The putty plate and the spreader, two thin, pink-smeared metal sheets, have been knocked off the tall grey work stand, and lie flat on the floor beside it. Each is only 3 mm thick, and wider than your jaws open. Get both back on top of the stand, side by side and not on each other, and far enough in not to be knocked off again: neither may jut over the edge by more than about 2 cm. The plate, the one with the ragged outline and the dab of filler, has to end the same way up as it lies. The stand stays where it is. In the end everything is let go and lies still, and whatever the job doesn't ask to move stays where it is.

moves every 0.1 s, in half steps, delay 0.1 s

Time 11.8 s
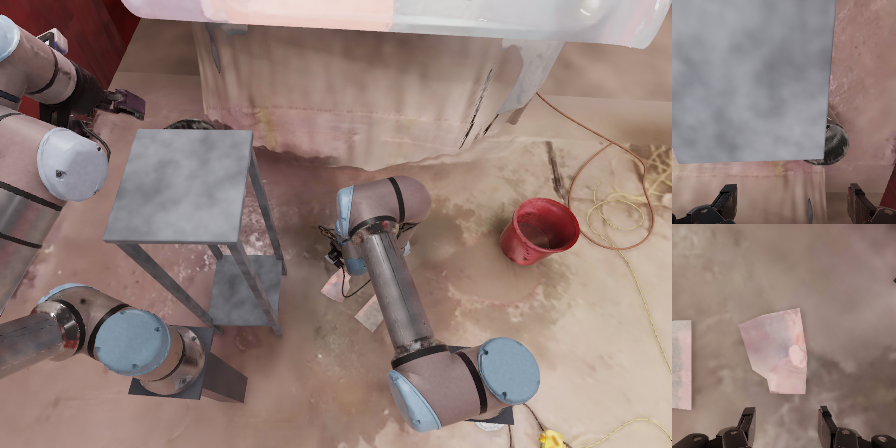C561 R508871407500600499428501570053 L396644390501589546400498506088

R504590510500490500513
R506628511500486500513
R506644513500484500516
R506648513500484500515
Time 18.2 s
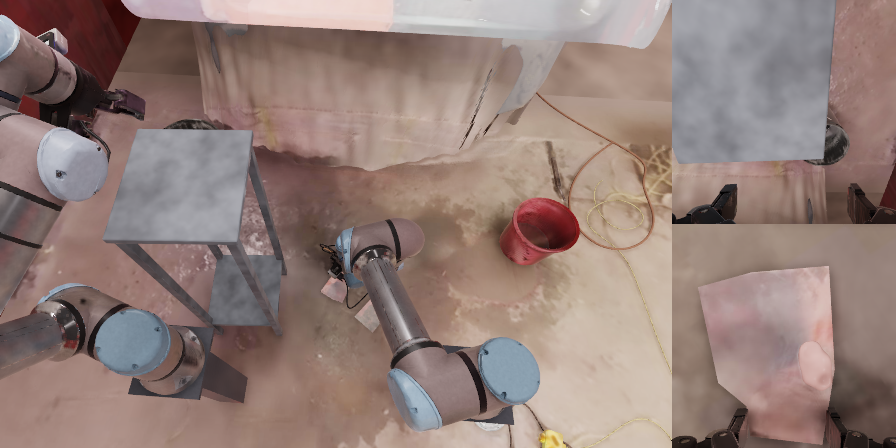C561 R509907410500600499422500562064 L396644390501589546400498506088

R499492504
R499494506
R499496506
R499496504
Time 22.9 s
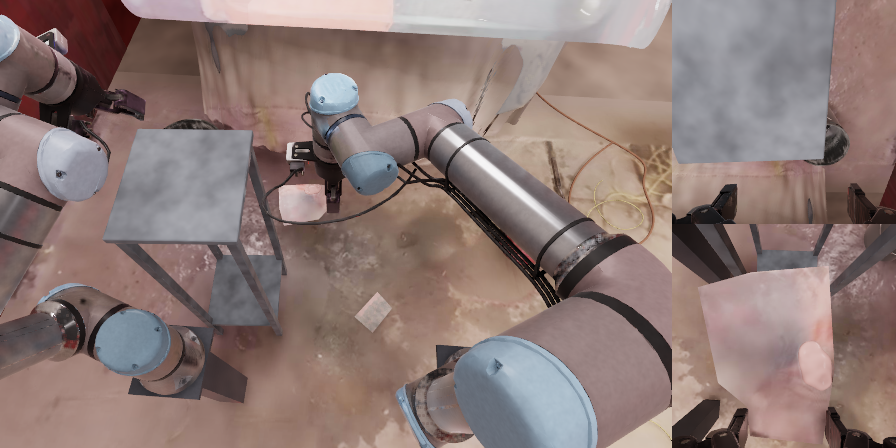C561 R497685371500600500504500600064 L396644390501589546400498506088

R364386467499516494490
R325438476499510492490
R298480483499504492490
R284504485499502492490
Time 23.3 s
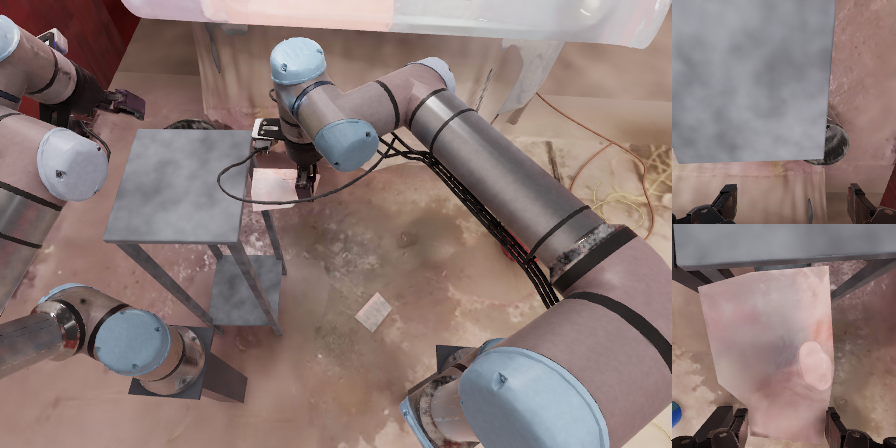C561 R478672367502600500511500599064 L396644390501589546400498506088

R279518488499502492490
R289532490499500492490
R304540492499500492490
R332548493499500494490
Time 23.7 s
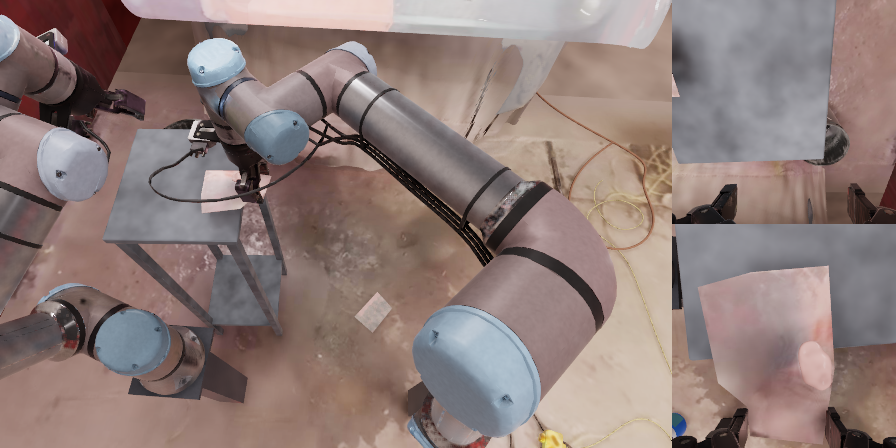C561 R452674366505600500511500599064 L396644390501589546400498506088

R357554495
R389554495
R414552497
R437544499
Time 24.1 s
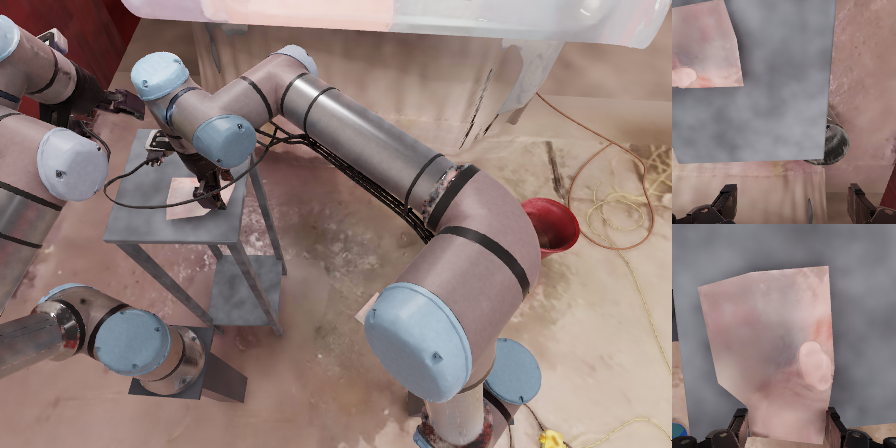C561 R439679366506600500511500599064 L396644390501589546400498506088

R453536500
R467526500
R478520500
R486514500
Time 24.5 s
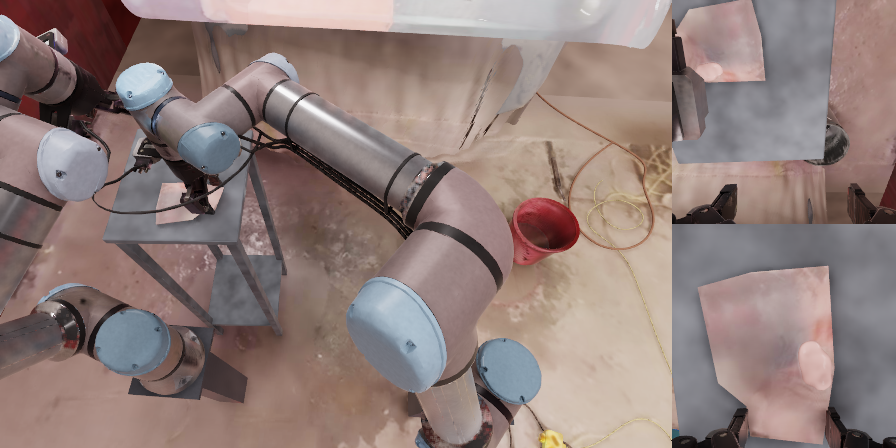C561 R433683366507600500511500599064 L396644390501589546400498506088

R492510499
R496508501
R498506500
R498506500
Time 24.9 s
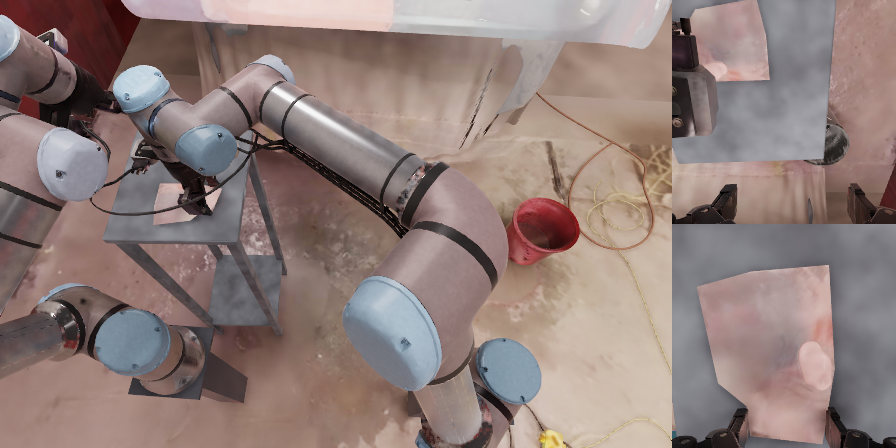C561 R433684366507600500511500599064 L396644390501589546400498506088

hold
hold
hold
hold
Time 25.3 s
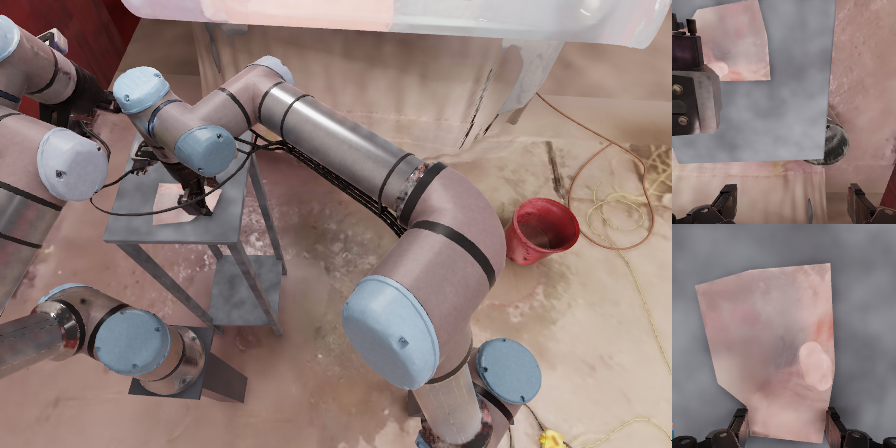C561 R432684366507600500511500599064 L396644390501589546400498506088

hold
hold
R502498500500500500514
R502498500500500500510
R502498500500500500510
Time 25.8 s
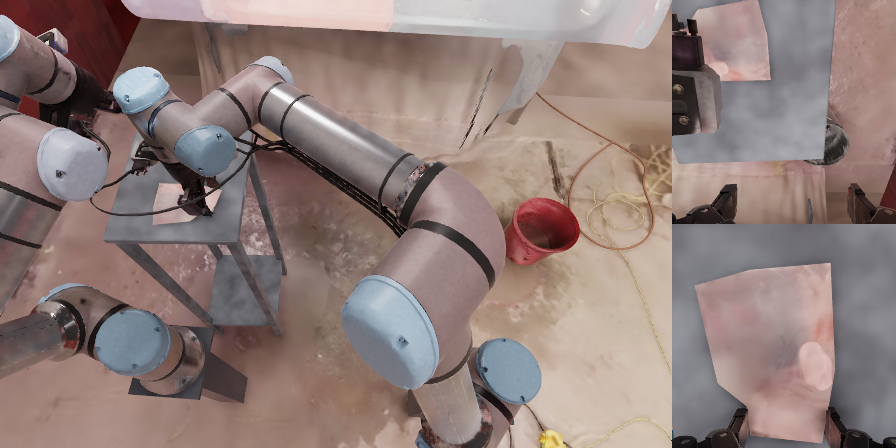C561 R432684366507600500511500599064 L396644390501589546400498506088

R502498500500500500510
R502498500500500500505
hold
hold
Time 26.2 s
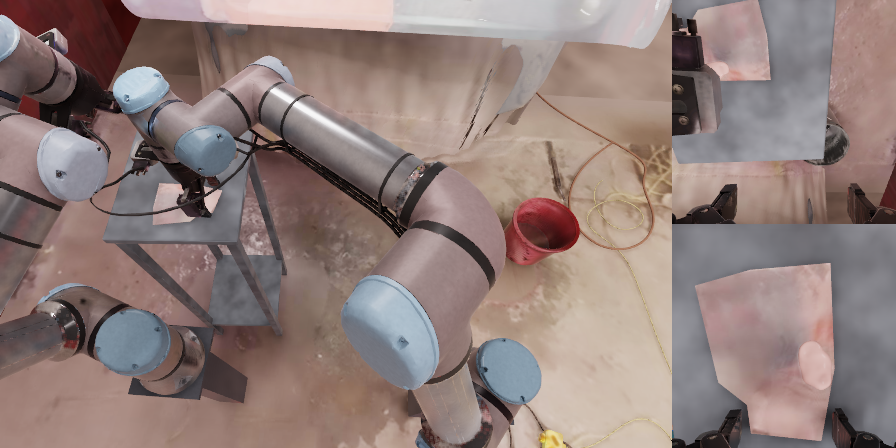C561 R432684366507600500511500599073 L396644390501589546400498506088

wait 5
R502488500
R506474501
R531456501
R551438503
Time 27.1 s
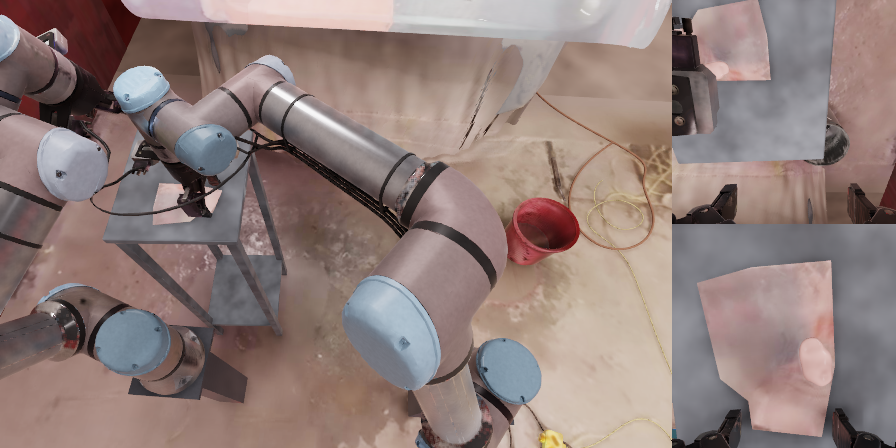C561 R433683366507600499511500599074 L396644390501589546400498506088

R603440506
R645450507
R682466509500500500493
R705480509500500500493
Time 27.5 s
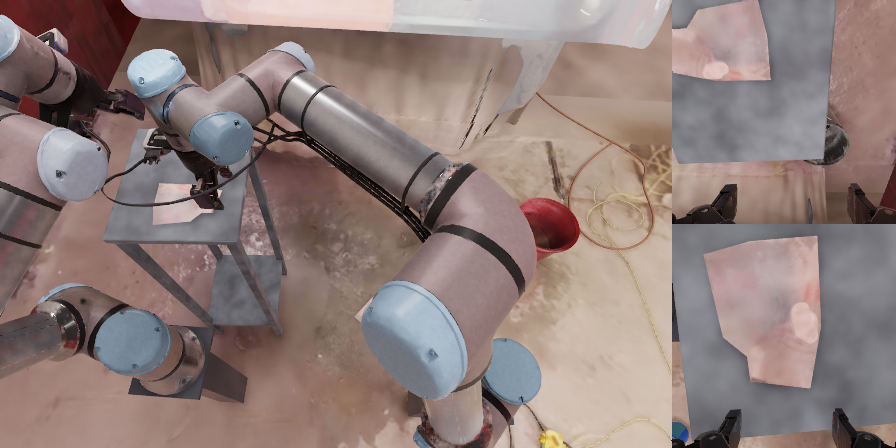C561 R446676366507600499511500599074 L396644390501589546400498506088

R715488511500500500490
R721496510
R715522511500500500492
R709548510500500500494
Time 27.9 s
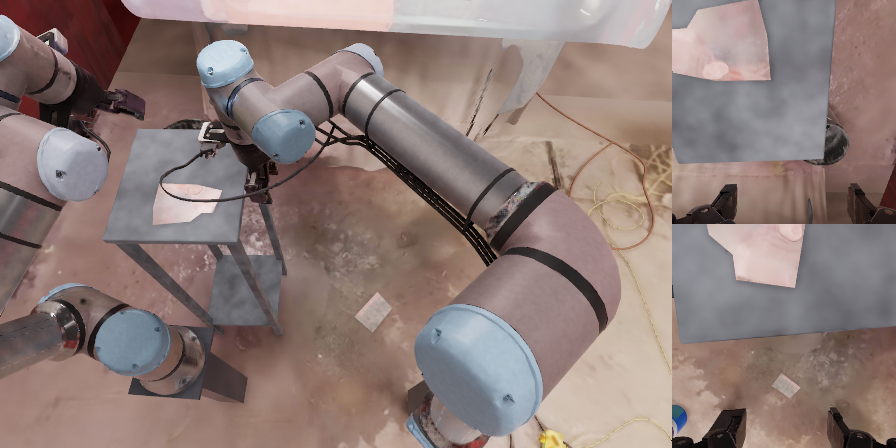C561 R475675368507600499511500599064 L396644390501589546400498506088

R682596507500502502495
R655634505
R633666503500504502500
R616684502
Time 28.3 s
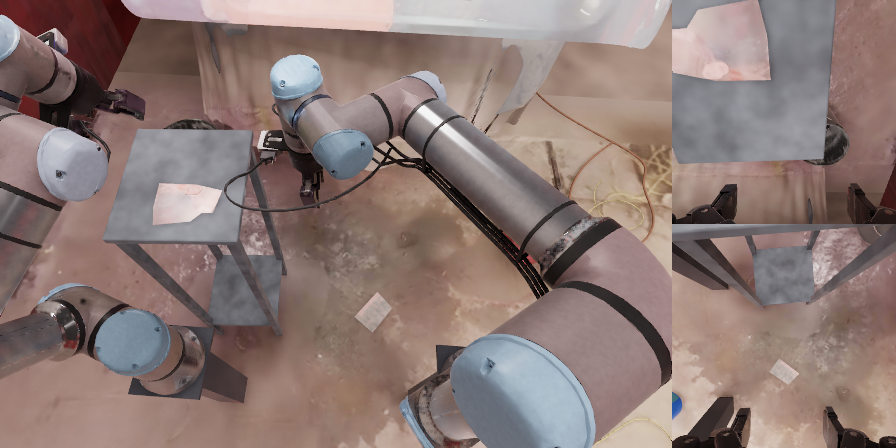C561 R494686369506600499512500599060 L396644390501589546400498506088

R608694501501504504500
R604698500
R602700501501504504500
R599702499
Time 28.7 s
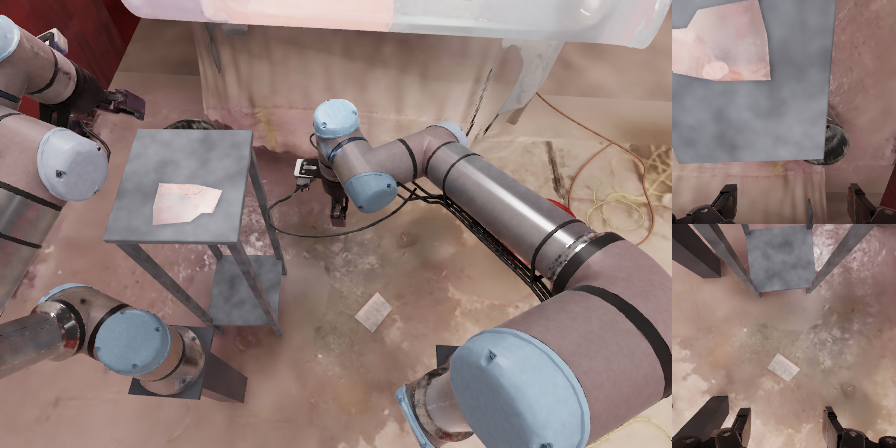C561 R507709370505600499513500599060 L396644390501589546400498506088

R599704499501504504500
R599704499
R599702499501504504494
R599702499500504502494
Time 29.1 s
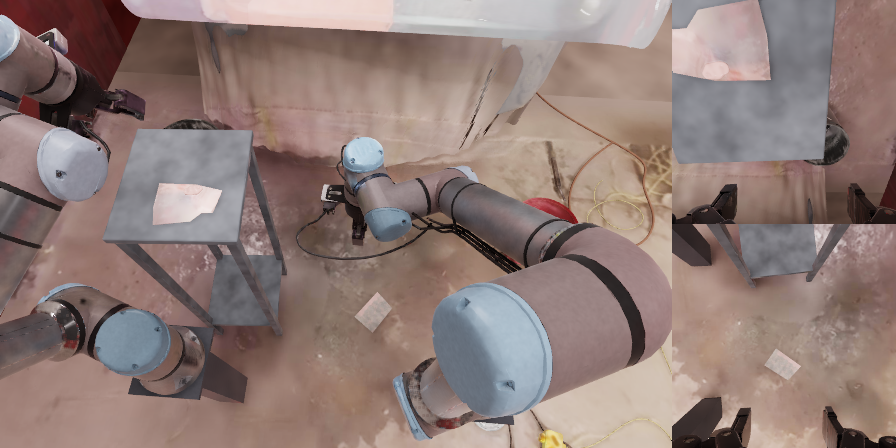C561 R519734370504600499515500599060 L396644390501589546400498506088

R599702499500504502493
R599702499500504502490
R599702499501504504500
R599702499
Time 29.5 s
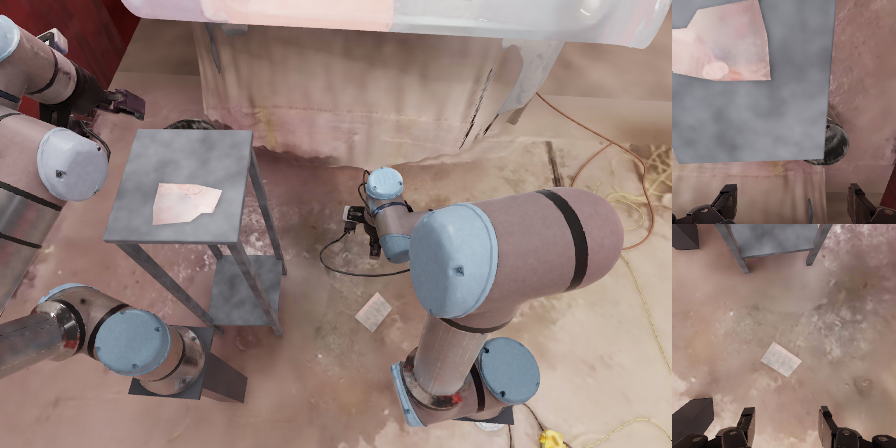C561 R531758370503600500516500599053 L396644390501589546400498506088

R599702499501504504500
R599702499
R599702497500504502500
R599702497500504502500
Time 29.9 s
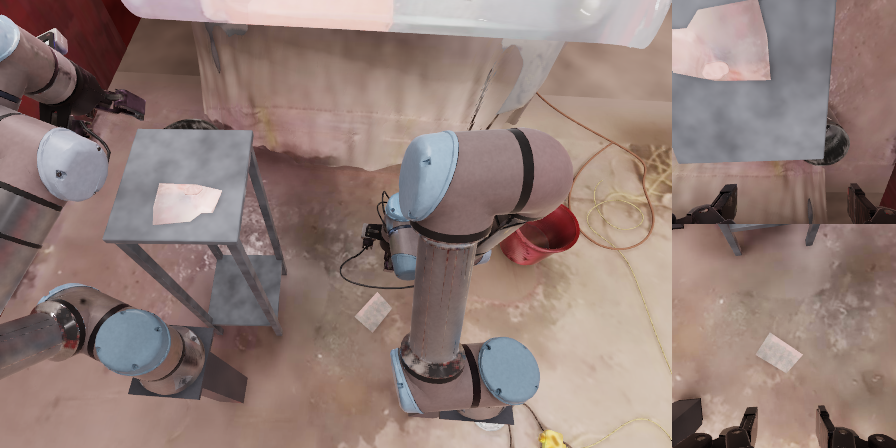C561 R543783371501600500518500598049 L396644390501589546400498506088

R595704498500504502500
R589708499501504504500
R571714498
R554718497
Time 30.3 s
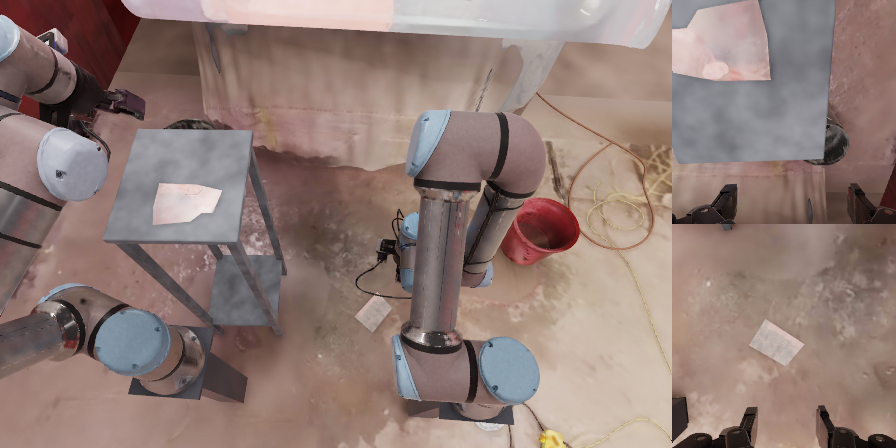C561 R554807371500600500520500598049 L396644390501589546400498506088

R534722496
R520726497
R510728496
R504730497
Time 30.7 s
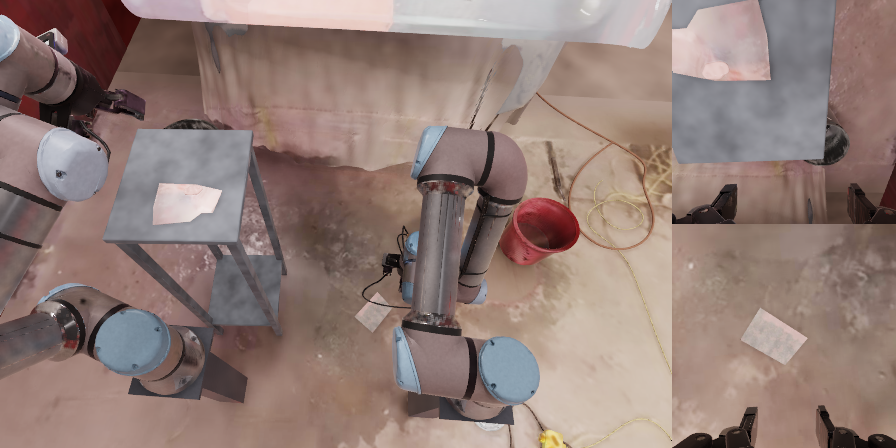C561 R558833371500600500520500598049 L396644390501589546400498506088

R501730496
R499730496
R499728496
R499728496
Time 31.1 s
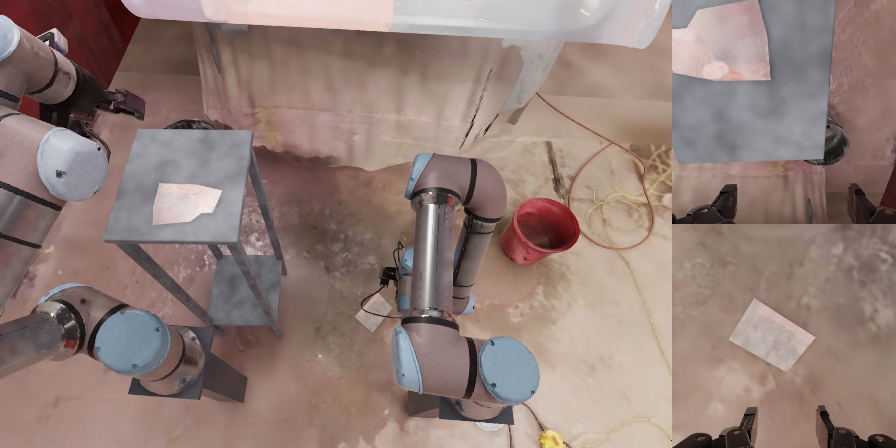C561 R558861371500600500520500598049 L396644390501589546400498506088

R499712496
R499696496
R499662496
R499632496
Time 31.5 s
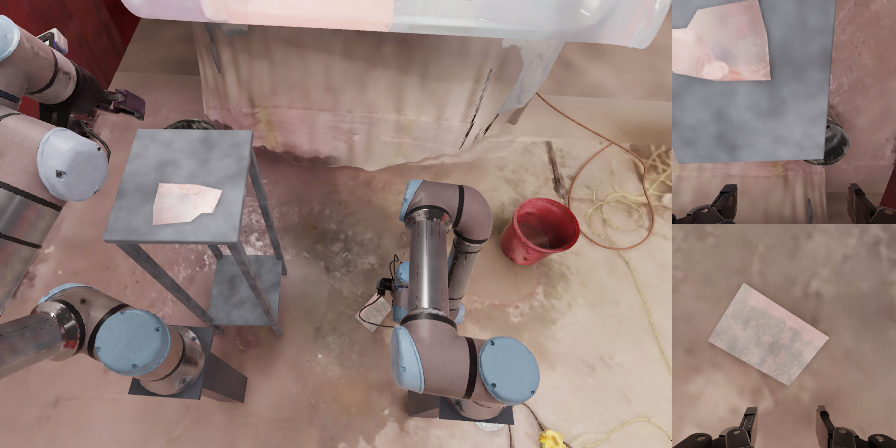C561 R558886371500600500520500598049 L396644390501589546400498506088

R499590496
R497558496
R497532496
R498518498
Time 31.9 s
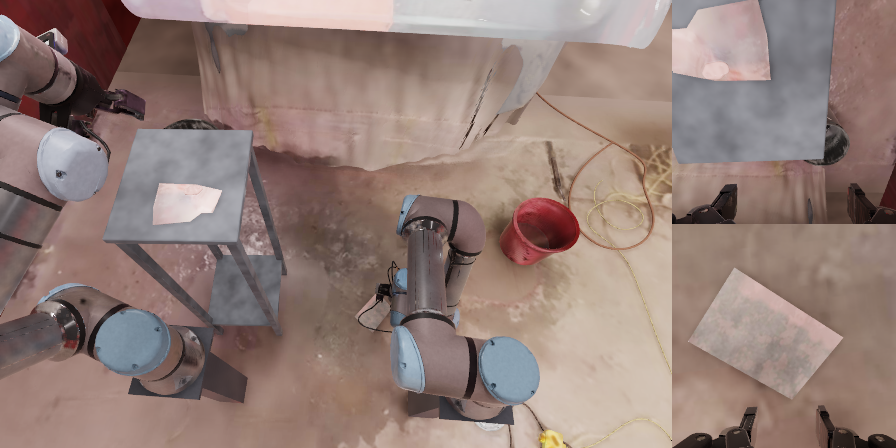C561 R558896371500600500520500598049 L396644390501589546400498506088

R498508498
R498506498
R500504498
R500502498
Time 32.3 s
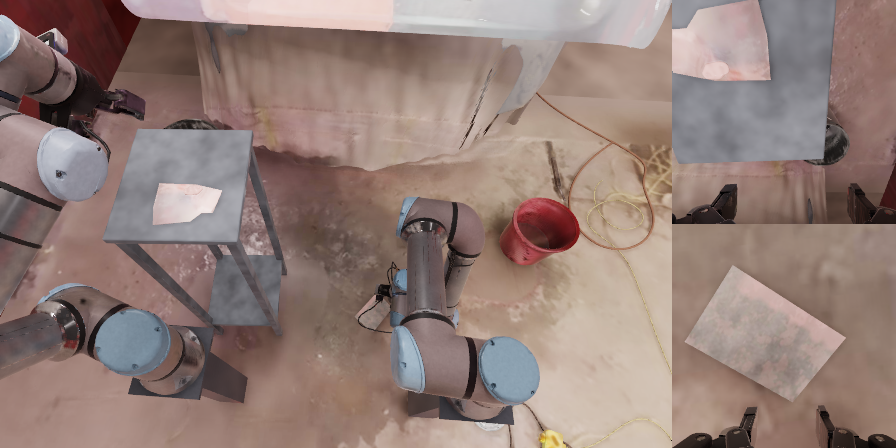C561 R558897371500600500520500598049 L396644390501589546400498506088

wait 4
R502520500
R504542501
R504560501500502500500
R504572501
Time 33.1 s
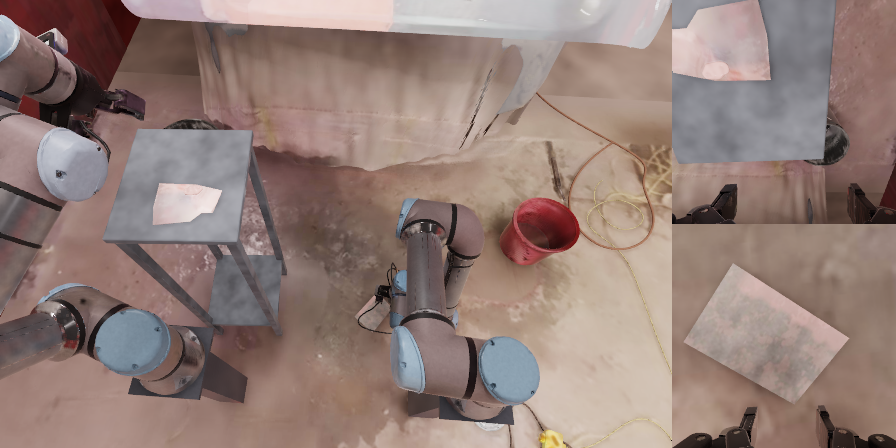C561 R558900371500600500520500598049 L396644390501589546400498506088

R504566501
R502556500
R502540500
R502526500
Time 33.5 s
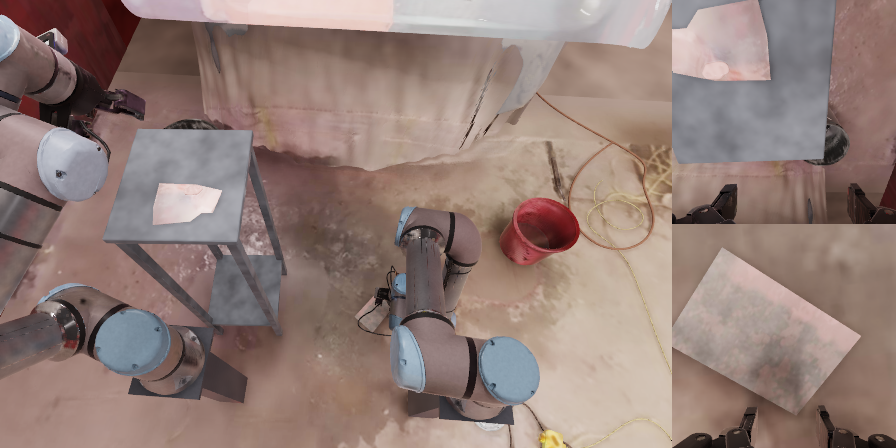C561 R558907371500600500520500598049 L396644390501589546400498506088

R500516500
R500508500
R500504500
hold
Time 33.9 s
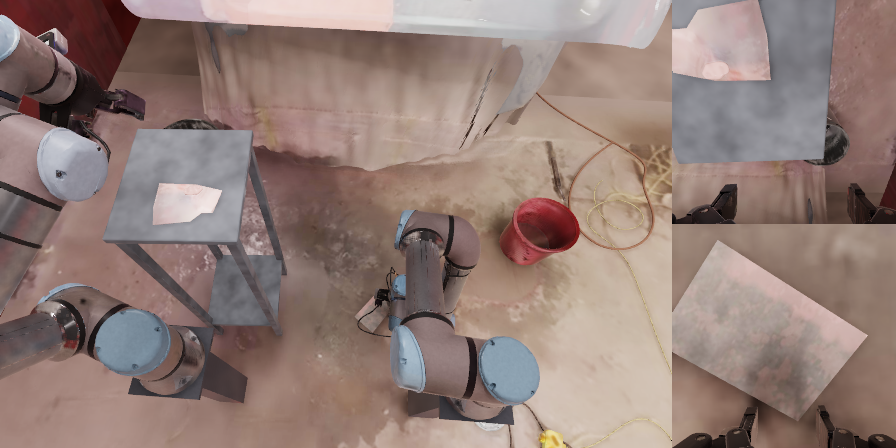C561 R558909371500600500521500598049 L396644390501589546400498506088

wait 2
R498502500
R494502501
R486502500
R478500500
R465500500500502500500
R457500499
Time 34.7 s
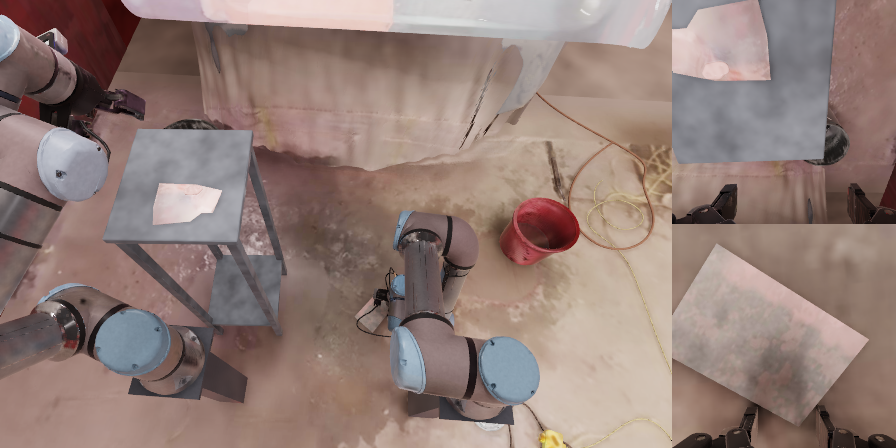C561 R557910371499600500521500598049 L396644390501589546400498506088

R445498501500504500500
R439498500500506500500
R433498502502506500500
R429498502502508500500
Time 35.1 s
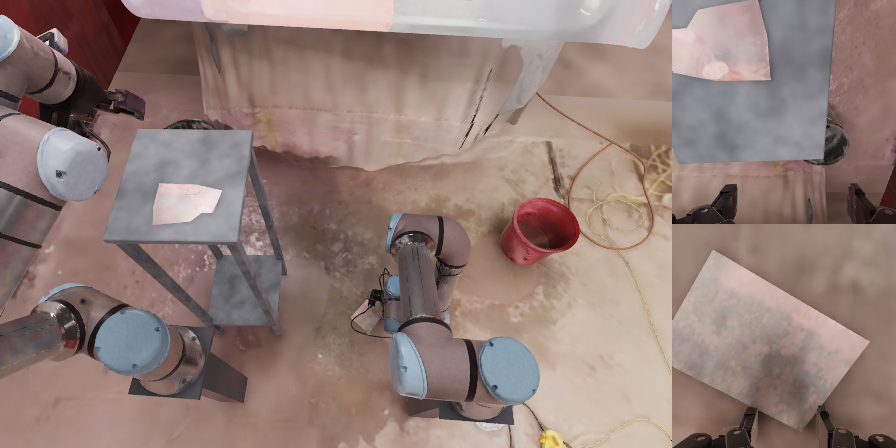C561 R549910370499600500523501597049 L396644390501589546400498506088

R429498500502506500500
R427496501500506500500
R429496500500506500500
R429496500500506500500
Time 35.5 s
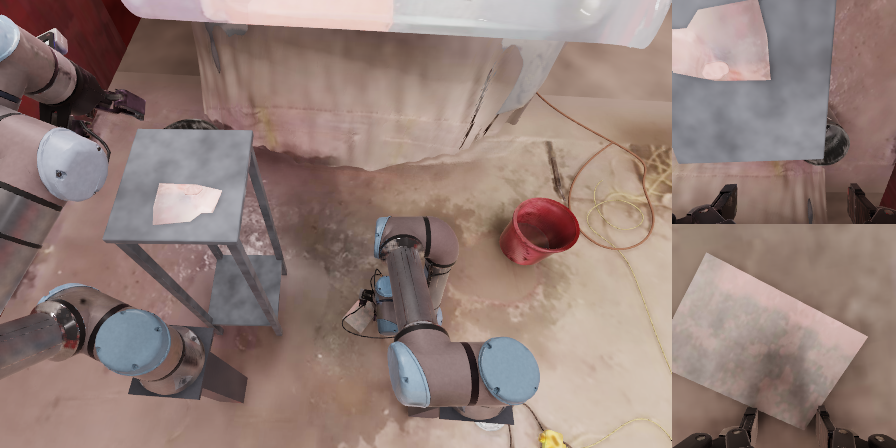C561 R542910369499600500526500597049 L396644390501589546400498506088

R427496499500508500500
R427498499502508500500
R427498499502508500500
R427498499502506500500
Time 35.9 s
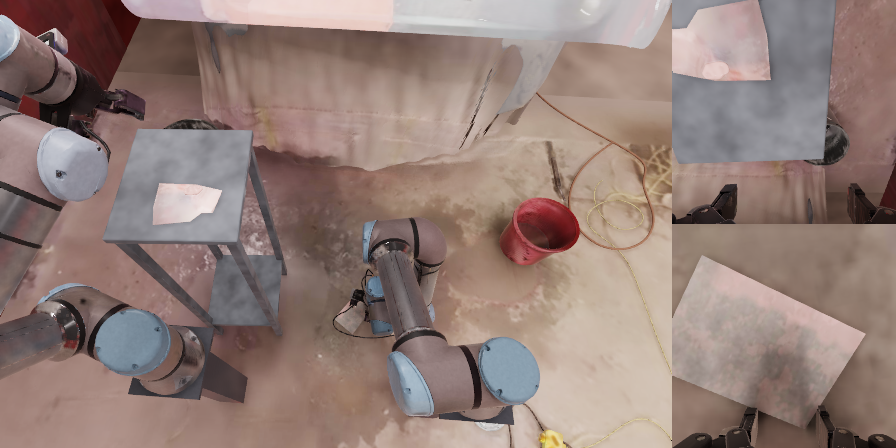C561 R533910369499600500529500596049 L396644390501589546400498506088

R426498497500506500500
R426496497500506500500
R428496494500506500500
R426496495500506500500
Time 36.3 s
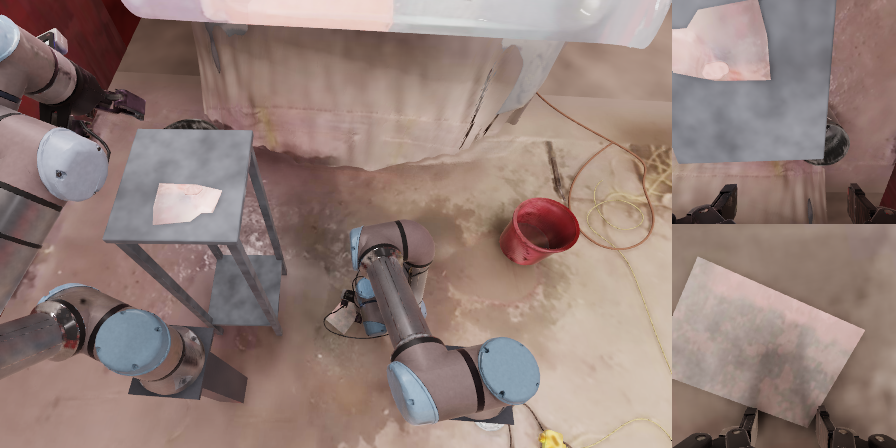C561 R524910368500600500531500595050 L396644390501589546400498506088

R426496495500506500500
R426498495502506500500
R426498493502506500500
R426498493502506500500
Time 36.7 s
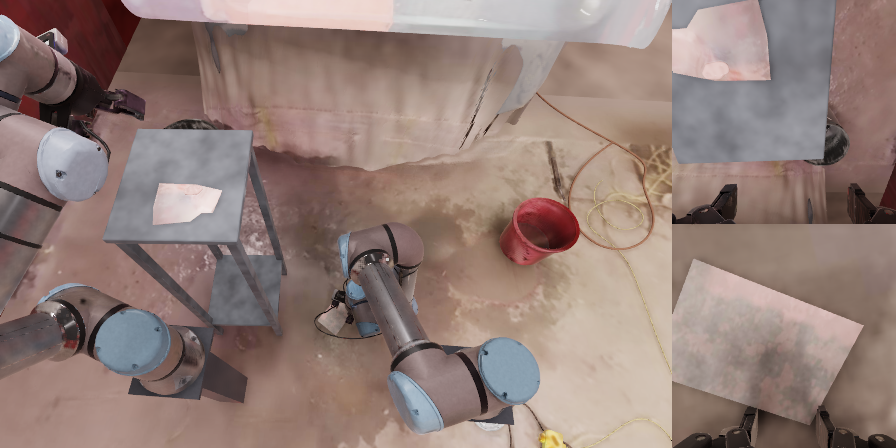C561 R516910367500600500534500594050 L396644390501589546400498506088

R427496490500506500500
R427496490500508500500
R500500500500500500500
R500500500
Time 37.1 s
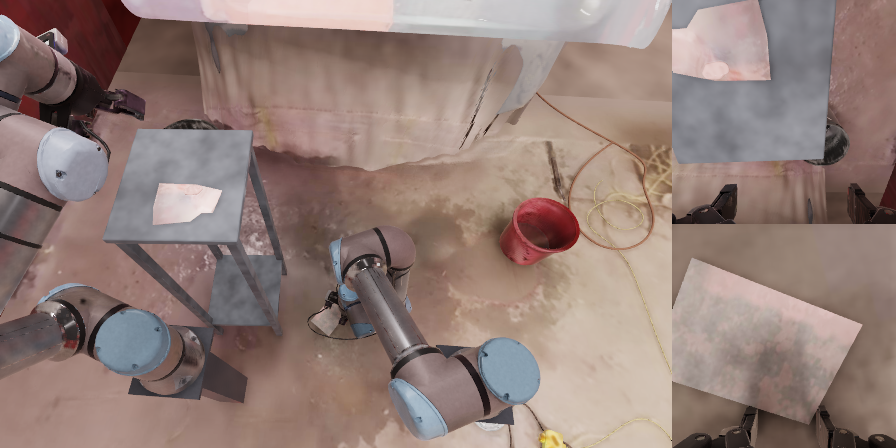C561 R510910365500600500536500593050 L396644390501589546400498506088

R523500506
R523498506
R518498501
R512498500
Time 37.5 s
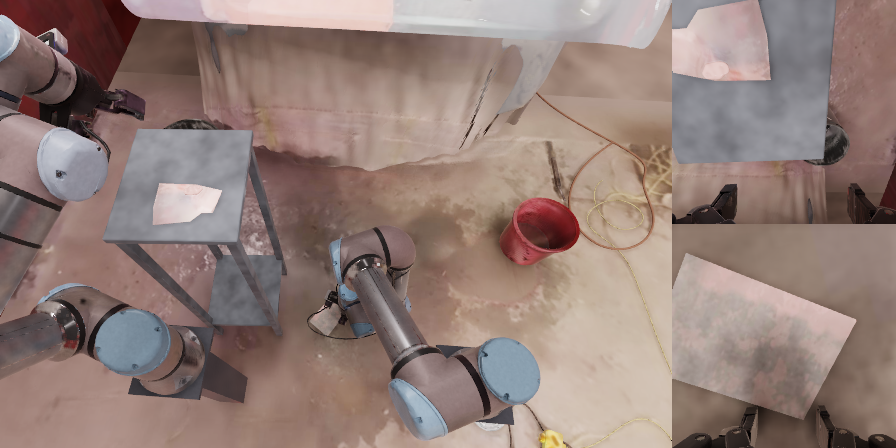C561 R512910366500600500535500594050 L396644390501589546400498506088

R506498499
hold
hold
hold
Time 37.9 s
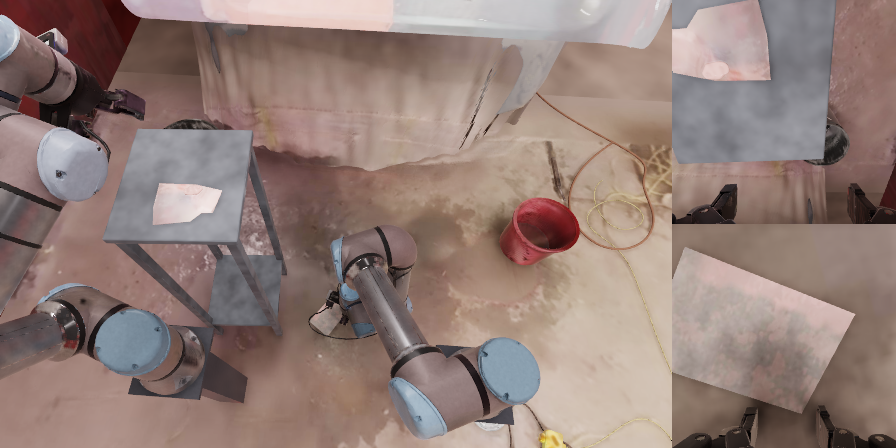C561 R513910366500600500535500594050 L396644390501589546400498506088

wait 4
R498496500500506500500
R496494499500510500500
R491496495500516500500
R487496494500518500500
R489498494500514500500
R491500495500510500500
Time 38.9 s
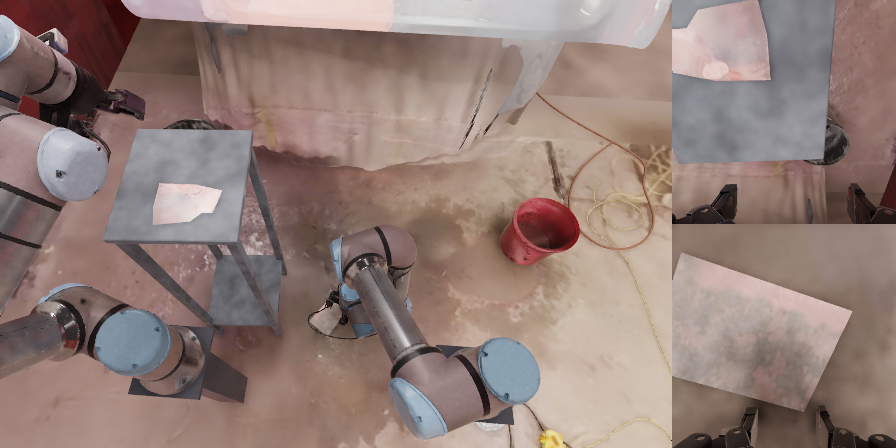C561 R512909365500600500541500591050 L396644390501589546400498506088

R495500497500506500500
hold
hold
hold
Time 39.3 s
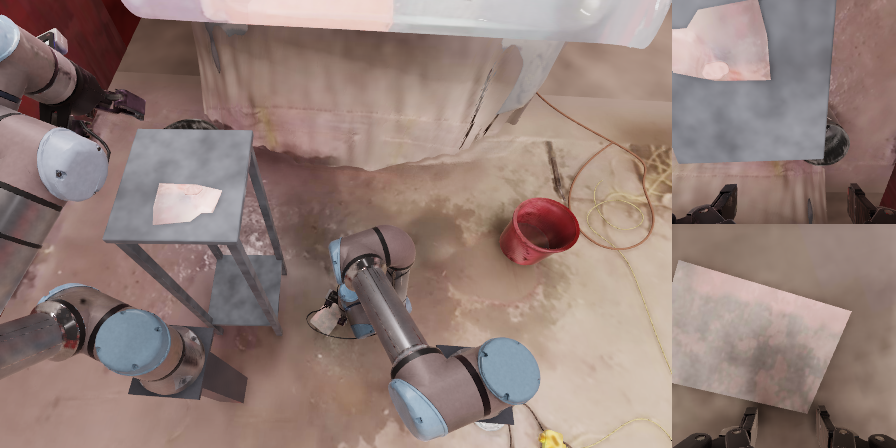C561 R512909365500600500543500590050 L396644390501589546400498506088

R496502499
R492502499
R486502498
R479502498
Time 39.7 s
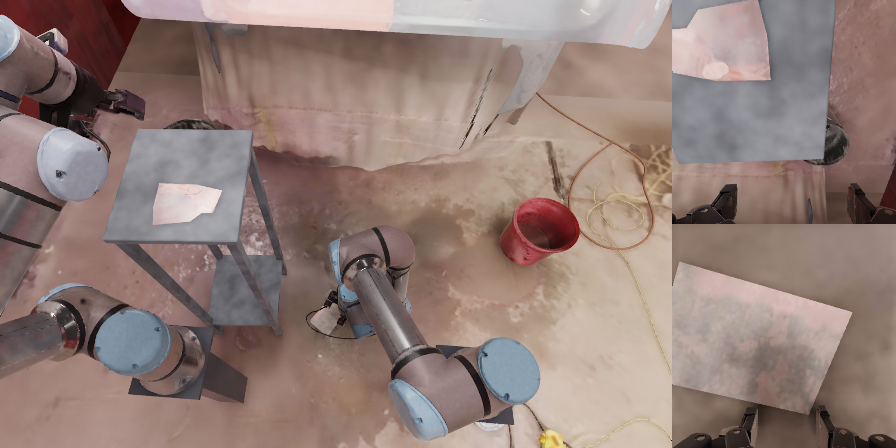C561 R511909365500600500544500590050 L396644390501589546400498506088

R471502495500504500500
R464500492
R458500491500506500500
R454500490500508500500
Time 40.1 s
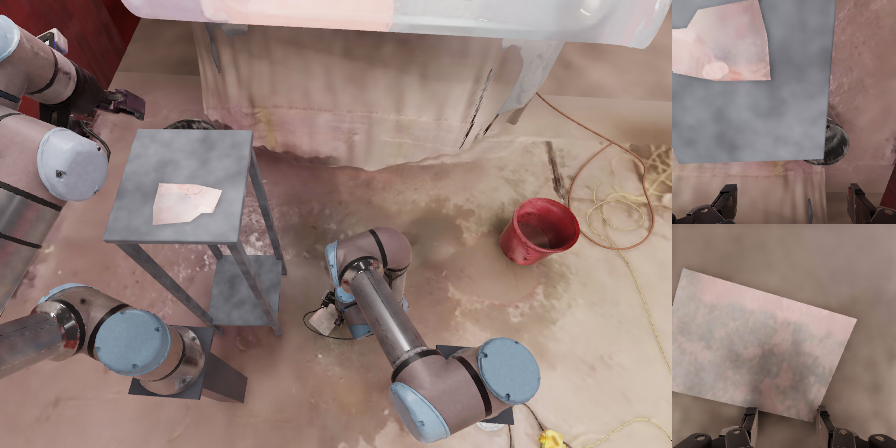C561 R507909364500600500545500589050 L396644390501589546400498506088

R449500489500508500500
R447500489500510500500
R447500487500510500500
R447500487500510500500
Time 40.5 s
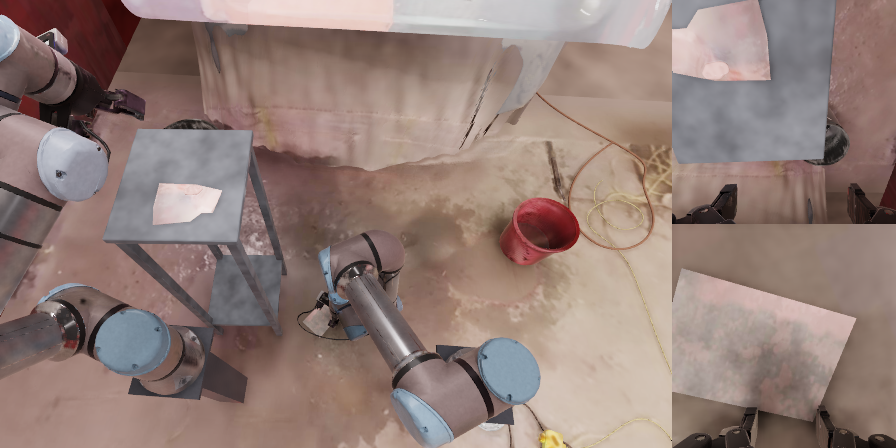C561 R501909362500600500548500588050 L396644390501589546400498506088

R445498487500512500500
R445498485500512500500
R445498485500512500500
R444500483500512500500
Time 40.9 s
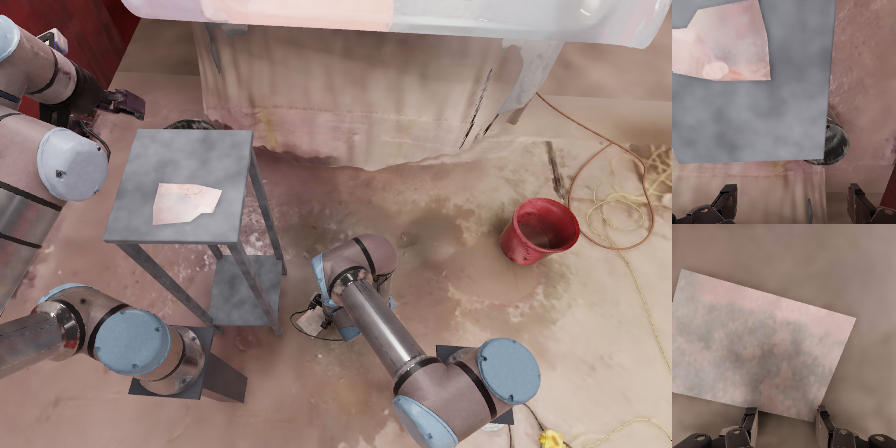C561 R494909360500600500553500585050 L396644390501589546400498506088

R446500483500514500500
R446500483500514500500
R446500483500514500500
R444500481502514500500
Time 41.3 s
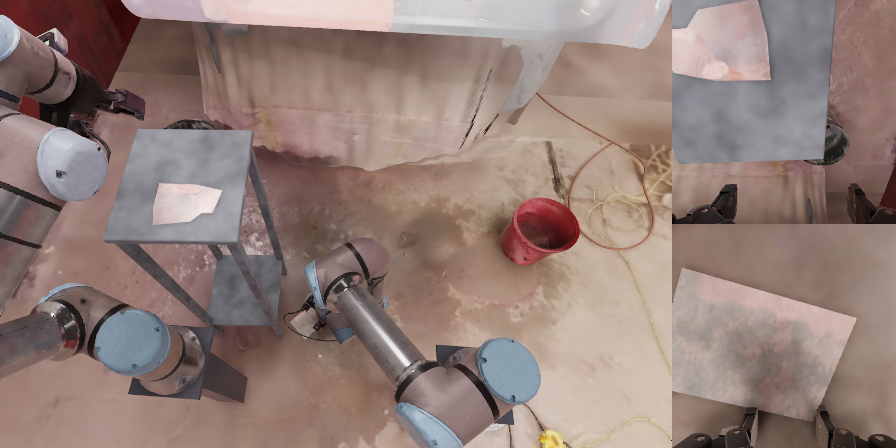C561 R489909358500600500557500582050 L396644390501589546400498506088

R448500483502514500500
R453498484500514500500
R459498487500512500500
R465498488500510500500
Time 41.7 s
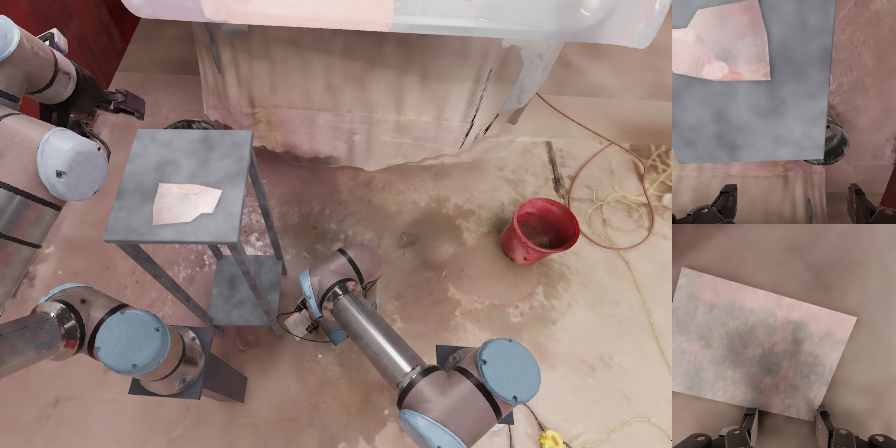C561 R483909356500600500562500579050 L396644390501589546400498506088

R474498492500508500500
R481500493
R489494498
R496490499
